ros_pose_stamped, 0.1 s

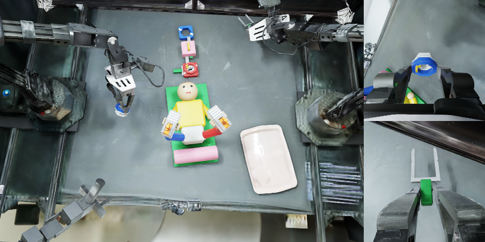R 322 -215 69, 62 32 -71, 43 -90 -3, 13. L -23 214 112, -54 -9 -84, 68 54 -50, 43. Camera -292 25 909, 28 0 -96, 5 -100 1
right_pose: {position: {x: 0.3219, y: -0.2149, z: 0.0693}, orientation: {x: -0.904, y: -0.199, z: -0.366, w: 0.099}}
right_gripper: {position: 0.0132}
left_pose: {position: {x: -0.0235, y: 0.2144, z: 0.1115}, orientation: {x: -0.450, y: -0.847, z: 0.173, w: 0.227}}
left_gripper: {position: 0.0432}

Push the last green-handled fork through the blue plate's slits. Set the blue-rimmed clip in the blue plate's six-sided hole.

right_pose: {position: {x: 0.3264, y: -0.1971, z: 0.0747}, orientation: {x: -0.892, y: -0.244, z: -0.360, w: 0.122}}
right_gripper: {position: 0.0000}
left_pose: {position: {x: 0.0088, y: 0.1987, z: 0.1147}, orientation: {x: -0.458, y: -0.844, z: 0.199, w: 0.195}}
left_gripper: {position: 0.0000}
